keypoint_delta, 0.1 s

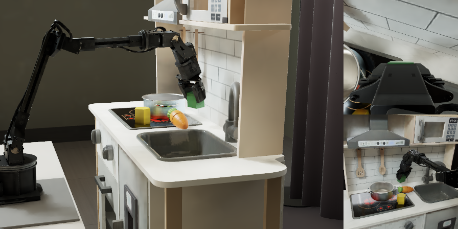R 57 228 1370, 34 91 23, 56 0 -83, 37. Camera 305, 0 20 98, 100 0 0

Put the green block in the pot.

R467476534524496476483496538
